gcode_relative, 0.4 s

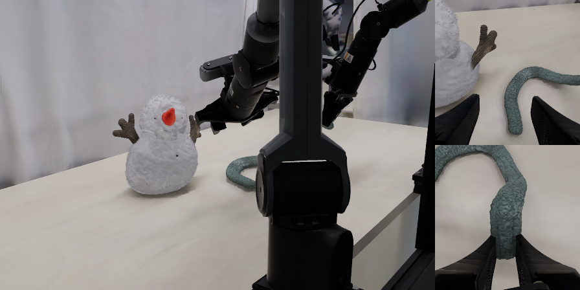R 248 -244 134, 39 7 -92, 20 -98 1, 19. L 344 -4 151, 64 -49 -60, -49 -85 18, 54. Camera -272 784 370, 61 -75 -26, -77 -63 0

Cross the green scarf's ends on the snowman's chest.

T1 G91 G1 X0.0 Y0.0 Z0.0 A0.0 B0.0 C0.0 S0.0
T2 G91 G1 X-14.8 Y-38.7 Z-28.6 A4.4 B13.8 C-3.3 S55.3
